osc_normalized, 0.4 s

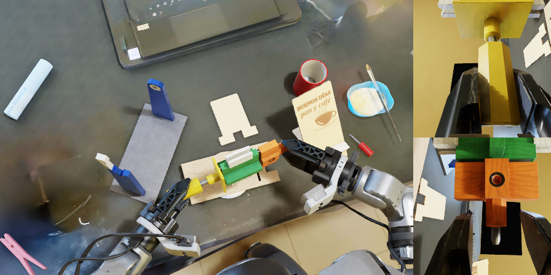R 230 -208 158, 83 53 -16, 17 2 98, 41. L 261 -17 151, 40 -92 -6, -16 -1 -99, 26. Camera 96 35 979, 26 -15 -95, -49 -87 0

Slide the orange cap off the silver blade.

[0.004, -0.001, -0.002, -0.003, -0.006, 0.002, 1.00, 0.000, 0.000, 0.000, 0.000, 0.000, 0.000, 1.00]
